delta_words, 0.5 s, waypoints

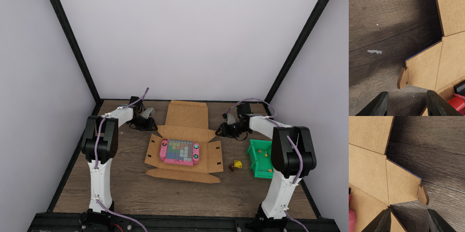R 257 744 559, -49 81 32, 87 45 20, 30. L -107 758 600, 53 82 22, 83 -45 -33, 32. Camera 804, 1 73 68, 100 -1 0

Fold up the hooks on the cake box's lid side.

R left 3 down 6 away 16 tipaway 3 cw 1 open 1 L right 7 up 1 away 15 tipaway 2 tipright 1 open 1
